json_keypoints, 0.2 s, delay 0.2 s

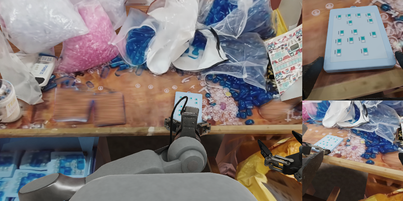R 424 -329 171, 93 26 -28, 27 -96 1, 100. L 587 -127 11, 77 -13 -62, -15 -99 1, 96. Camera 7 12 864, 61 -2 -79, -1 -100 1
{"right": {"points": [312.6, -359.8, 203.9, 407.5, -271.2, 169.8, 440.0, -387.1, 171.5]}, "left": {"points": [494.8, -111.5, 86.0, 578.6, -183.7, 11.8, 596.4, -69.5, 10.7]}}

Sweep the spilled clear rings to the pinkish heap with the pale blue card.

{"left": {"points": [497.0, -93.6, 95.0, 582.4, -159.3, 20.7, 597.8, -56.1, 20.5]}}
